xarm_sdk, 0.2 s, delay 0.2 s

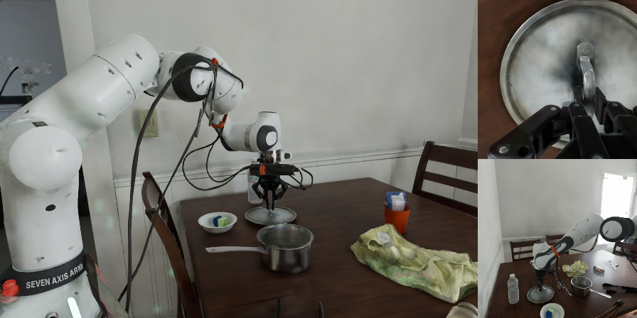R 725 77 50, 0 -1 -100, -58 81 -1, 13. Camera -115 -615 476, 69 69 -22, 70 -71 -4
arm.set_servo_cartesian([724.9, 77.0, 49.9, -179.6, -0.6, -144.2])
arm.set_gripper_position(131)

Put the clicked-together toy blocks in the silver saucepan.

arm.set_servo_cartesian([732.4, 77.3, 42.9, -180.1, -0.1, -143.2])
arm.set_gripper_position(423)
